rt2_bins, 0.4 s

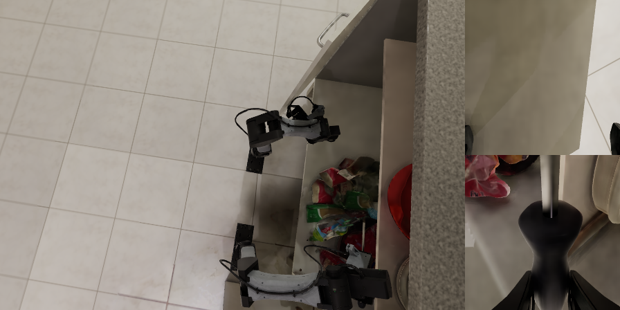R 344 -214 422, 66 -31 -68, 72 -1 70, 27. L 137 408 185, -30 72 -63, 71 -27 -65, 98. Camera -85 -6 1169, -3 18 -98, 99 17 0

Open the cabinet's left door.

0 179 127 120 128 128 126 223 89 170 134 128 114 138 0
